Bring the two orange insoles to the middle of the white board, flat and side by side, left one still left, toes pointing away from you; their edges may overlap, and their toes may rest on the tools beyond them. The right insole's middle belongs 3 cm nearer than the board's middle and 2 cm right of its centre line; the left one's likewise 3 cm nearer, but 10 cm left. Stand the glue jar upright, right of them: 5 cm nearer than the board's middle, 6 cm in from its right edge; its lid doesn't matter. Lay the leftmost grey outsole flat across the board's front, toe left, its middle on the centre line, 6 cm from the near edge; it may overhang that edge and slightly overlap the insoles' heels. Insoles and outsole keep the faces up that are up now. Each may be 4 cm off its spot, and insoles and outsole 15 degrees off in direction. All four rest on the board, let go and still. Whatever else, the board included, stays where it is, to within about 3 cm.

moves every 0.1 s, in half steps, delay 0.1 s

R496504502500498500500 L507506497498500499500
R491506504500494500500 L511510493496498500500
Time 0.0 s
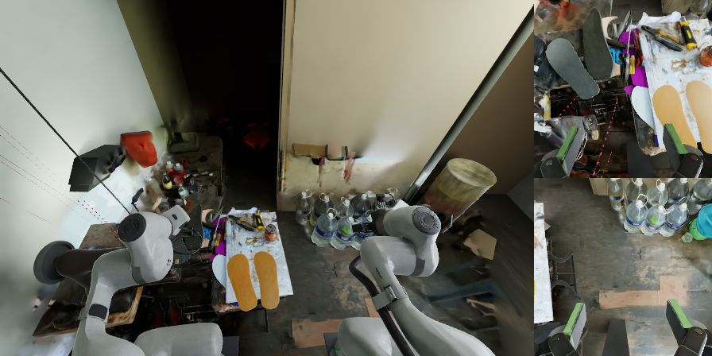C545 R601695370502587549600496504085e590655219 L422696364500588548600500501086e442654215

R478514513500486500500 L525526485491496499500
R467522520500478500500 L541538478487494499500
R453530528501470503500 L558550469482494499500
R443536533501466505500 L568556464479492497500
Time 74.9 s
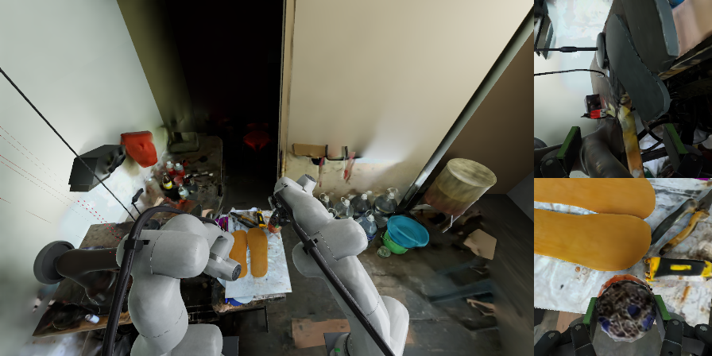C545 R511768424450585485470499595059e548656328 L399774381418539542538592489086e439636314

hold
hold
L501496498
L501496498
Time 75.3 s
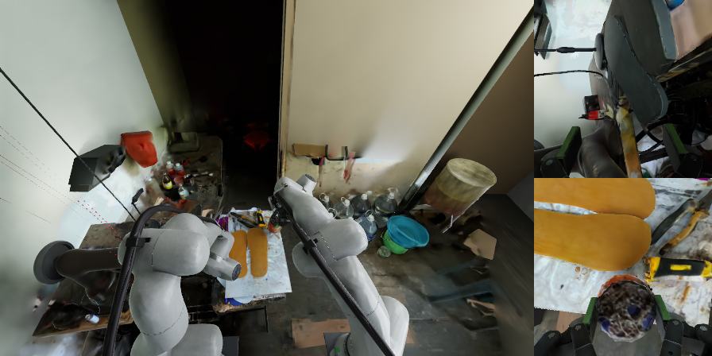C545 R511768424450585485470499595059e548656328 L399775382418540542539592489086e438637316

L501496498
L501496498
L501496498
L501496498
L501496498
L501496498
L501496498
L501496498
L501496498
L501496498
L501496498
L501496498
L501496498
L501498498500500500471
L500500500500500500471
L497506501500500500472
L496512502500500500488
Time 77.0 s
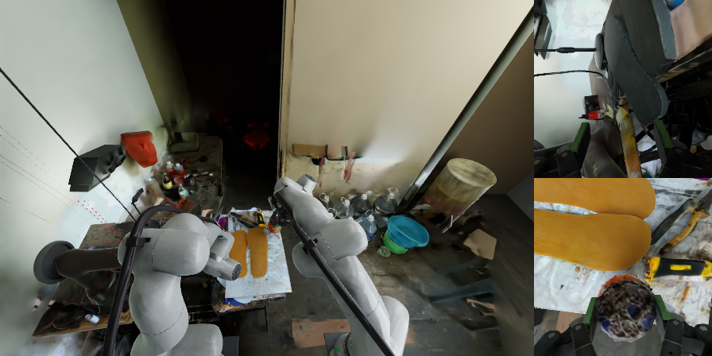C545 R511768424450585485470499595059e548656328 L399775382418540542539592489062e438637316

L496514502
L495520501
L492526502
L490528501
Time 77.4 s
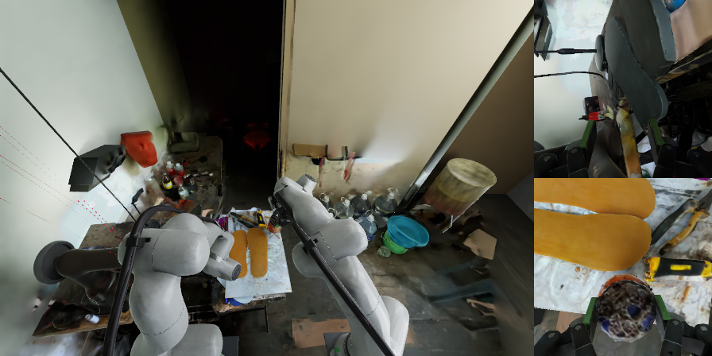C545 R511768424450585485470499595059e548656328 L399775382419539543539592489056e438637316

L488534500
L487538502
L486540503
L485540505
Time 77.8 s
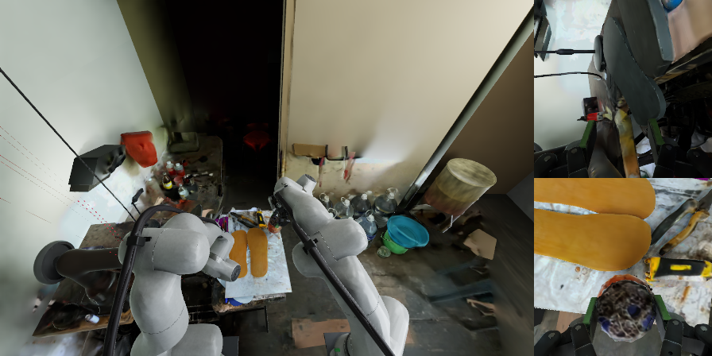C545 R511768424450585485470499595059e548656328 L399776382419540544539591489056e438638317

L486540508
L487538511
L486540512
L485540514
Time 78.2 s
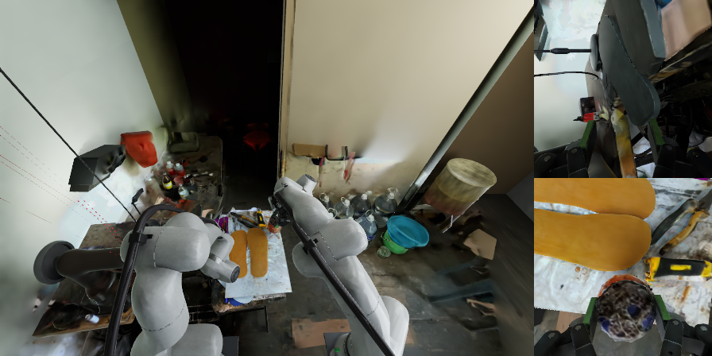C545 R511768424450585485470499595059e548656328 L398779381420541543540591489056e438639319

L485538514
L483538513
L483538513
L484538511
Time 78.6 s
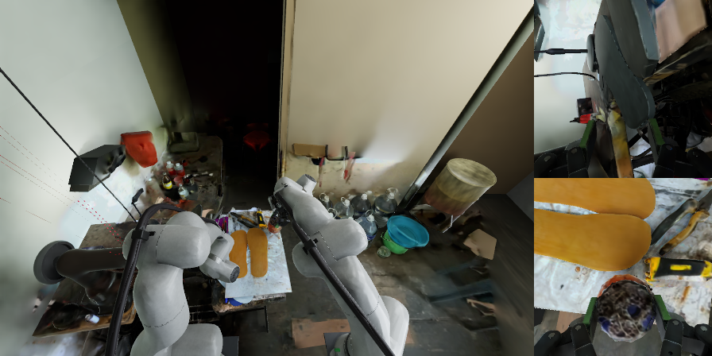C545 R511768424450585485470499595059e548656328 L398781382420541543540591489056e437641321

L484538511
L484538511
L484538511
L481538512
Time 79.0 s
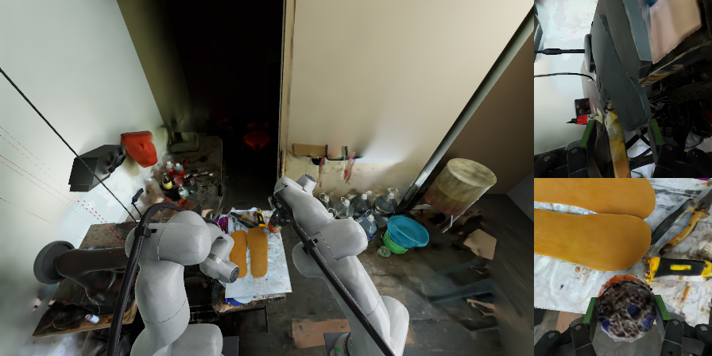C545 R511768424450585485470499595059e548656328 L397784383420541543540591489056e437642324

L481538512
L481536512
L480536514
L478536513
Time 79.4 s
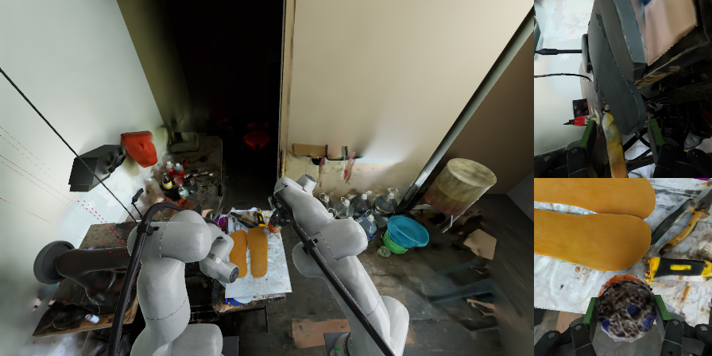C545 R511768424450585485470499595059e548656328 L396786383420541543540591489056e436644326

L478532513
L477532512
L476532513
L476532513
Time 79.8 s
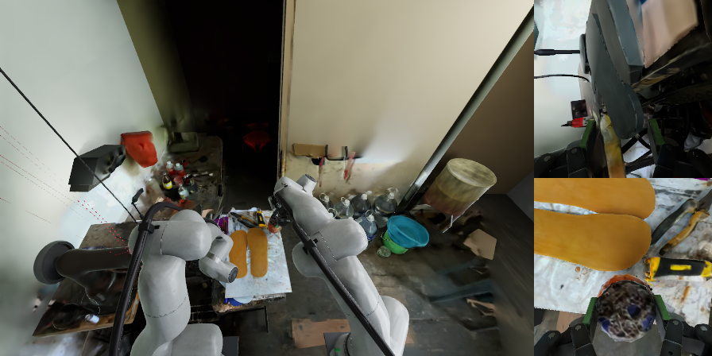C545 R511768424450585485470499595059e548656328 L395788384420541543540591489056e436646328

L476532513
L476534513
L477532512
L477534512
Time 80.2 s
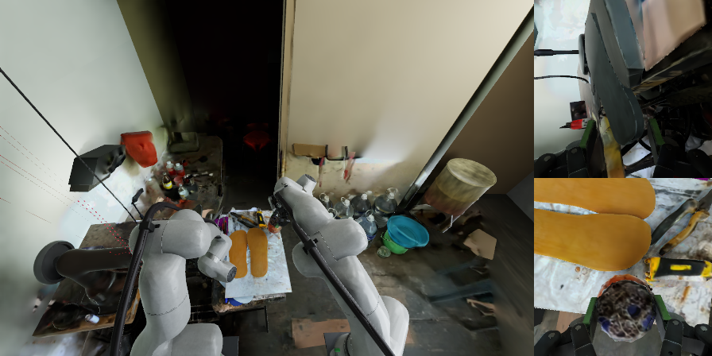C545 R511768424450585485470499595059e548656328 L393789385420541543540591489056e435647330

L477534512
L478532513
L479532511
L480530509
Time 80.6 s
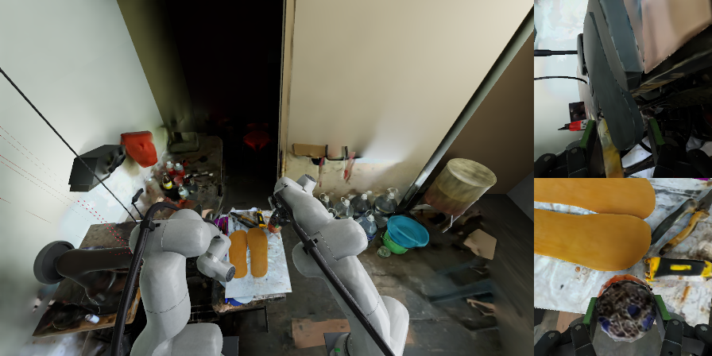C545 R511768424450585485470499595059e548656328 L391790386419541543540591489056e434648331

L483528509
L486526508
L487524506
L490524506
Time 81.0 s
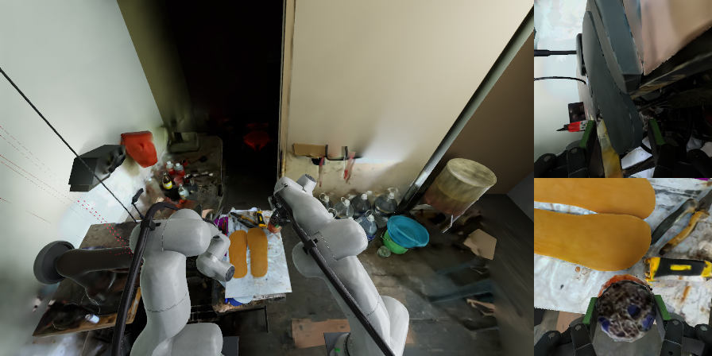C545 R511768424450585485470499595059e548656328 L390791386419541543540591489056e434649332

L488524504
L488522504
L492518502
L496512502
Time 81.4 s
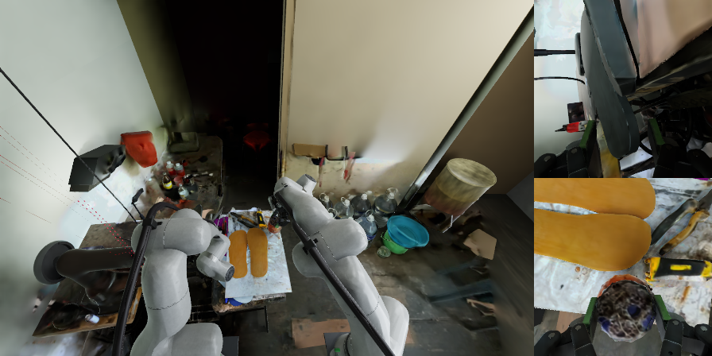C545 R511768424450585485470499595059e548656328 L389793387419540542539591489056e433651333

L500500500
hold
hold
hold
R508500498 L501500498500500500460
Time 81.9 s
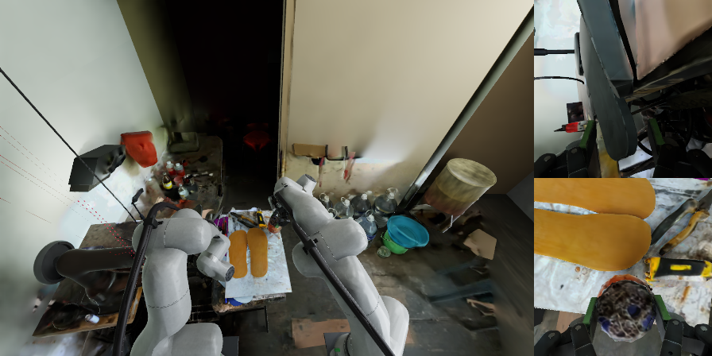C545 R511768424450585485470499595059e548656328 L389794387419540542539591490056e433651334

R516500496 L501500498500500500460
R537498489 L501500498500500500460
R556498480 L501500498500500500461
R579496470 L501500498500500500475
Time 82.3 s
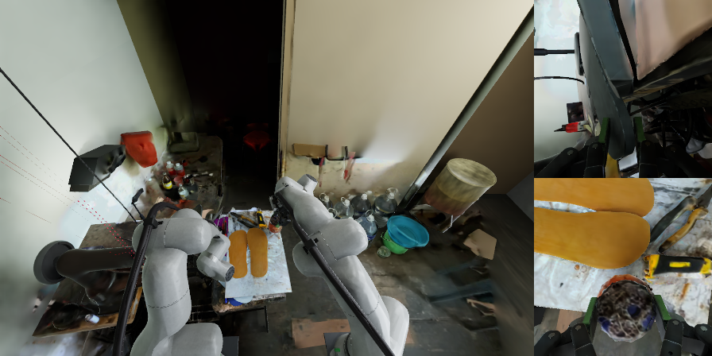C545 R513768424450585485471500596059e549656328 L389793387418539542539592490024e433651334

R595492459 L504504498499500497478
R586484454 L504506498499500497478
R587478447 L505504496498500499478
R588474443 L505502496
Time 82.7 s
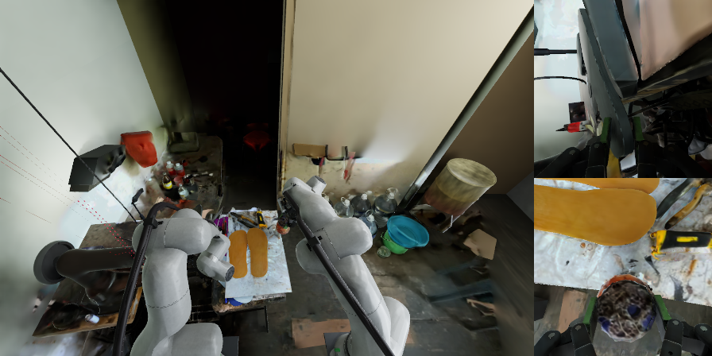C545 R525770423451586486472500596059e552654329 L388793387418539543538592490022e433651334

R580476445 L505500496
R585478444 L507494497500500500490
R588480443 L508486495501500503490
R580480445 L508482495
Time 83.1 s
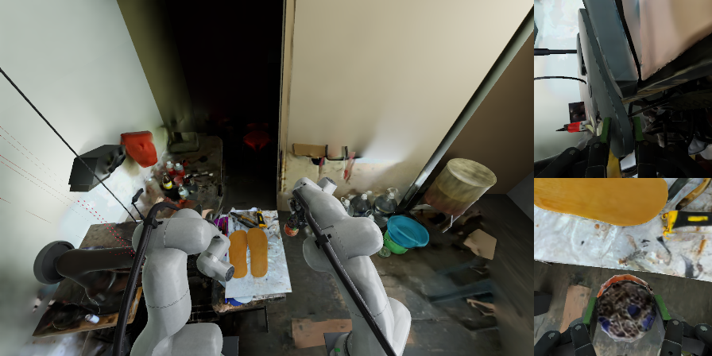C545 R537768419450586486472500596059e557650328 L388793387418539543538592490022e433651334

R582480444 L511472493503500507490
R586480442 L515462490504502509490
R580480445 L518458490504500509490
R582480444 L524450484504500509490
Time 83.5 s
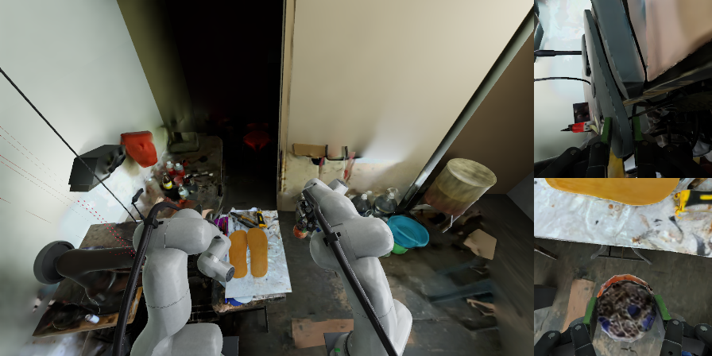C545 R549768416451586486472500596059e561647327 L388791388417536544535593491020e434651334

R585480444 L531442479506500510481
R574480446501494503490 L535440477505500508481
R578480444501494503490 L546432469505500508483
R581480443501494503490 L551422465506500506484
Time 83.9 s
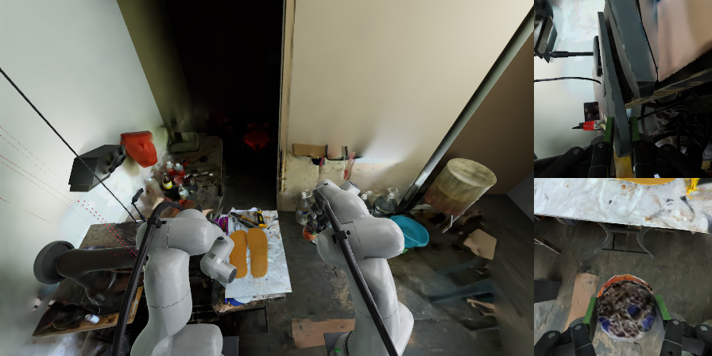C545 R562767412451586486472500596059e567644326 L390787388416530545530595493016e436651334

R572480445499494502490 L549422464504500505485
R575480445 L554416460504500505486
R577480446500496504490 L556412457504498505487
R570480449500496504490 L553416457504498505488
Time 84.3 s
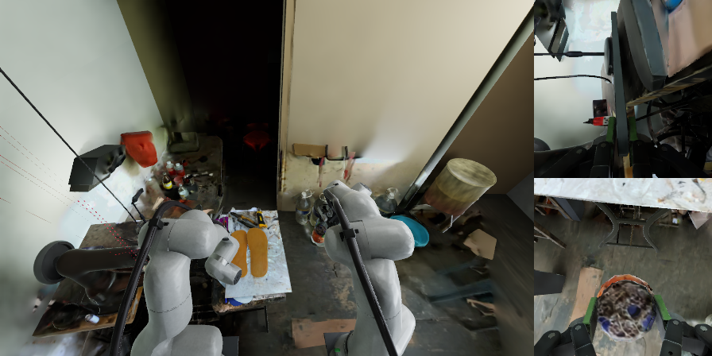C545 R574767408451586485472500596059e571642326 L396781386415526545527596496011e440648331

R574480446501496503490 L560414459504496505489
R577480446501494503490 L563406461508492507489
R569482448501494503490 L558410465508492507489
R569480448502494504490 L568412468507488504490
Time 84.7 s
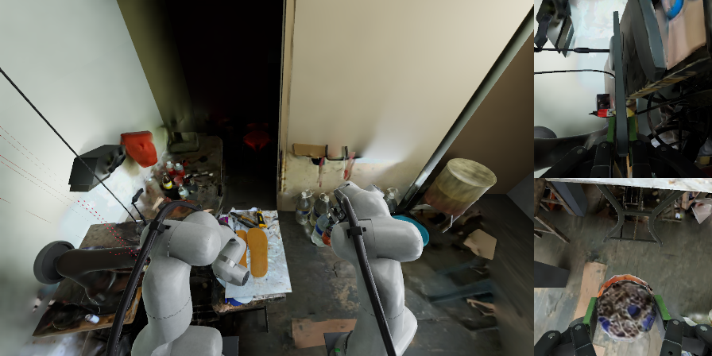C545 R587766404451586485472501596059e576641326 L405776382413525543527596499011e444644326

R570482449502494504490 L573416467508484502490
R568482449501494503490 L575420468508482502490
R568482449501494503490 L583422475509480501490
R566482451501494503490e551478472 L587428480508478498490
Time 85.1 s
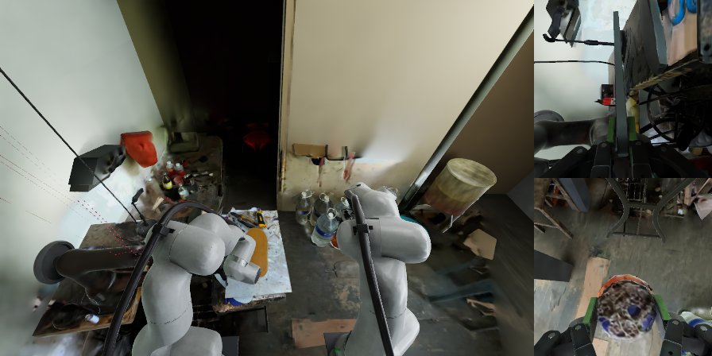C545 R599766400451586485472500596059e580641326 L416769377410524538527596505011e449641321

R565482453501494503490e553478474 L591432480508476495490
R544482461502496504490 L567442486507482497490
R542478465502496504490 L568442484507482497490
R542478465502494504490 L571442479507480497490
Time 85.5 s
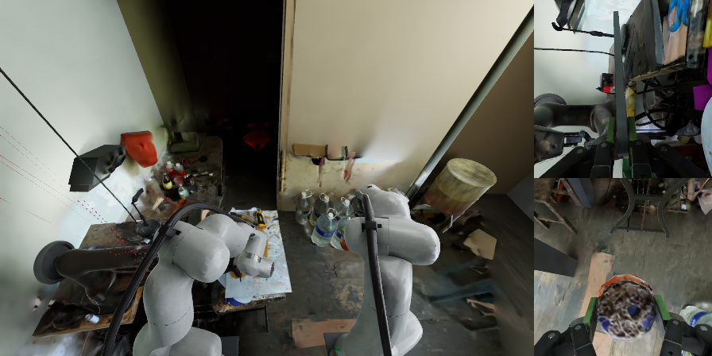C545 R610765396451586486473501596059e585640326 L428765376408525530529595512011e453641319

R549480462501492503490 L583442475505476496490
R538482467501492503490 L570448481504482498490
R538482471502494501490e537486478 L574450481504482498490
R537484473500494500490e537486478 L577454476505480496490
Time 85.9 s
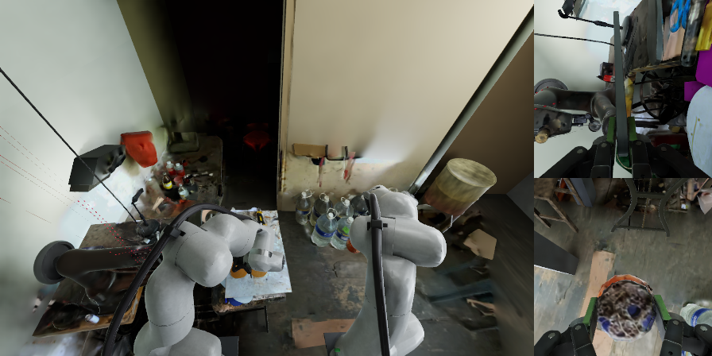C545 R617765393450585486473500596059e589640326 L439760374406526522531593518011e456641317

R537484473500494500490 L588454473506476494490
R525484478502494501490 L572462478503480495490
R517482480502494501490 L577466476503480495490
R509482482502492501490 L580470471504476493490
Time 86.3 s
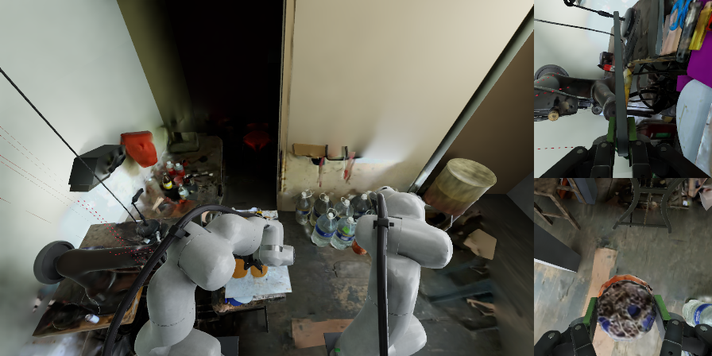C545 R624765391450585486474500596059e592640326 L449756372406529515532592524011e459641317

R507484481500492500490 L591470466507472492490
R501484482500492500490e524484472 L575474472505478496490
R499486483500492500490e525484470 L579474470504478493490
R498484485502494501490 L584474464505474491490
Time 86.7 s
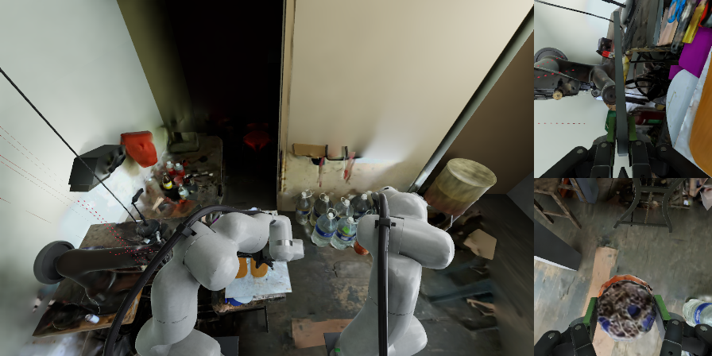C545 R625765390450585485472500596059e593640326 L460754370406532507533590530011e462643318

R498482487 L596472457506470490490
R497482489 L576472466505478491490
R496484488 L582472465505478491490
R493488489 L585472460504476489490
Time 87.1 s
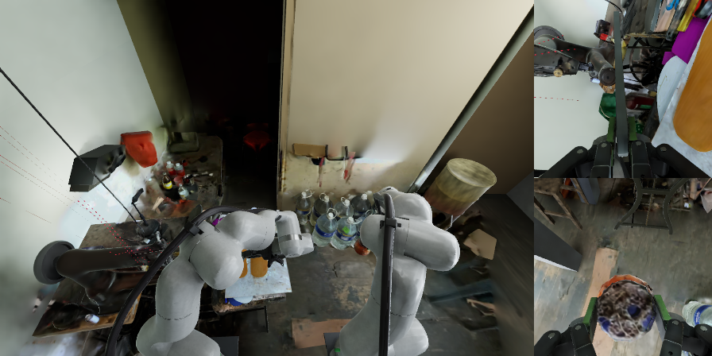C545 R626764390449585485471500596059e596639325 L470752366407537498534587537011e465645319

R492492490 L596470453505472487490
R494500490e516490481 L578472463503478490490
R497504493e515494486 L583472463503478490490
R500504496 L587472459504474489490
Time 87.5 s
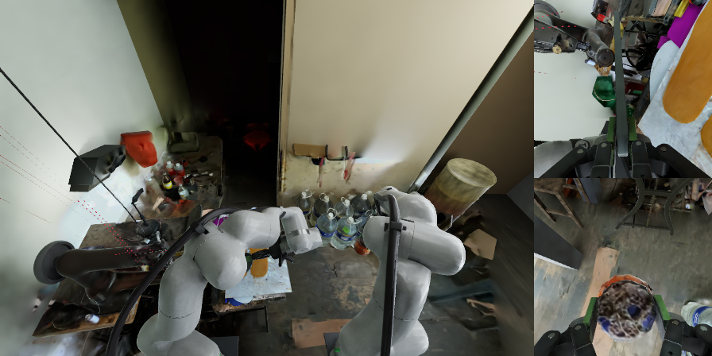C545 R625762389450585485470499595059e596638322 L481751363410543489534583543011e467646320

L598472454505470487490
L581472462503478490490
R501504503 L584472461502478489490
R501504503 L590472458503476488490
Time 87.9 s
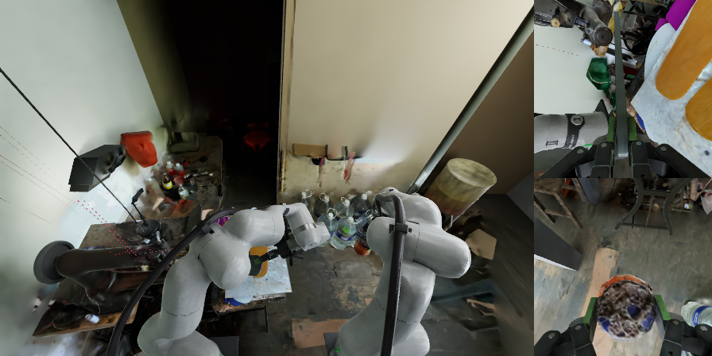C545 R625762388450585486471499596059e598637320 L491749359414548481533580551011e470648321

R501504503 L598470454504474486490
L602476454504474486490
R502504501e513502498 L597480455503476488490
R502502501e514500499 L581484462502480489490
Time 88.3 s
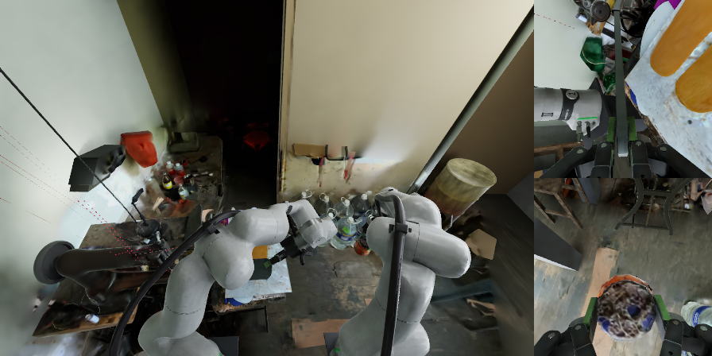C545 R625762388450585485470499596059e598637320 L503749355421555473532575557011e472651322

L564496466500484493490
R503496502 L550504471499488495490
R503492502 L542508472499490495490
R501494503 L535502477497492493490
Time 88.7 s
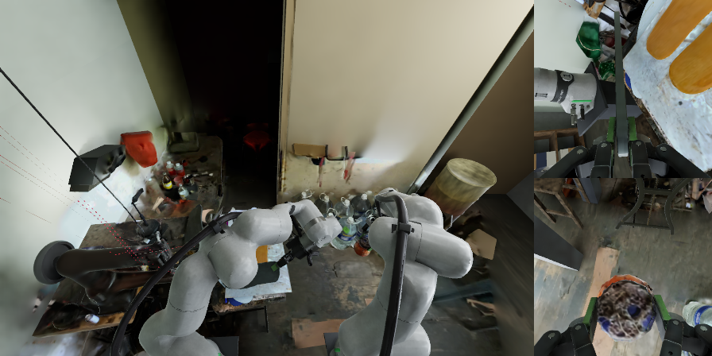C545 R625763388450585485471500596059e599637320 L510751352424557469530573561011e475653323

R499496502 L531500479497494493490
R497498501 L526498483497496493490
L526500483499496495490
L524502484499496495490
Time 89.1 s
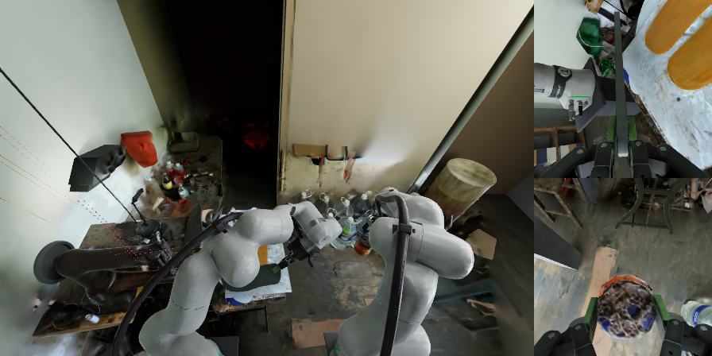C545 R625762389450586485470499596059e599637320 L511754351424557467529574561011e476655324

Re512500496 L524500484499496495490
Re513500494 L523500486499498495490
L523498486499498495490
L522494487500498493490
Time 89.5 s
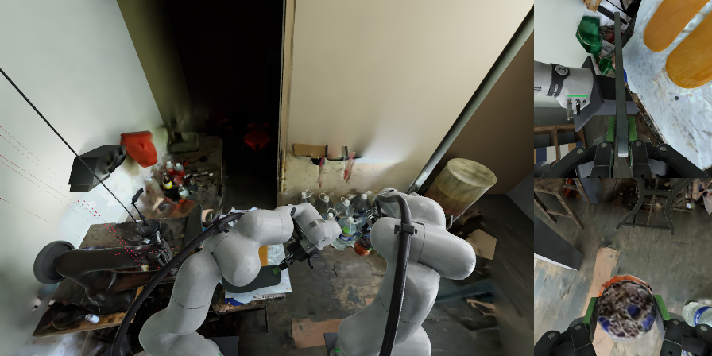C545 R625763388450585485470500595059e600637320 L511756351425557467528574561011e476656325

L522490487500498493490
L522486487500498496490
L520484486
L520484486
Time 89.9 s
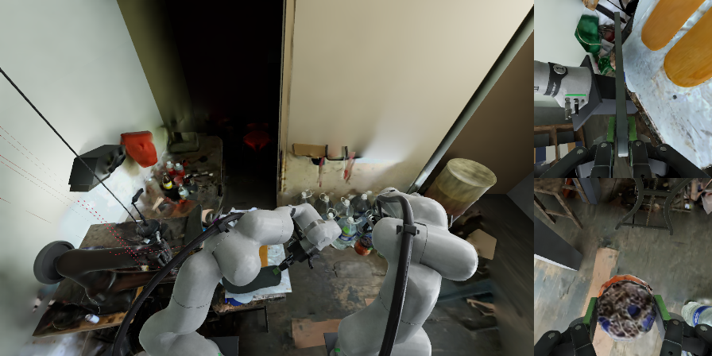C545 R625762388450585485470499596059e601637319 L512757351425557466529574561011e476657326

L517484487
L510486492
L503486495
L497488498
